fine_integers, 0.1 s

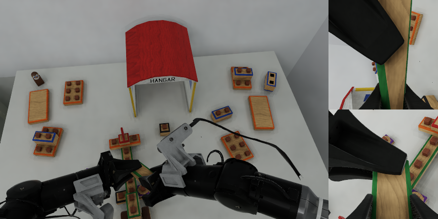R 191 49 210, 32 63 -71, 60 -71 -36, 31. L 223 84 199, 31 -90 -31, -31 21 -93, 15. Camera 31 36 772, 50 -6 -86, -11 -99 0
19057,4882,21036,-23769,-6894,-6980,3113,22274,8371,19899,-6949,23963,-18013,1455

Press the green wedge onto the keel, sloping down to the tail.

19057,4882,21036,-23769,-6894,-6980,0,22249,8359,19882,-6975,23961,-18025,0
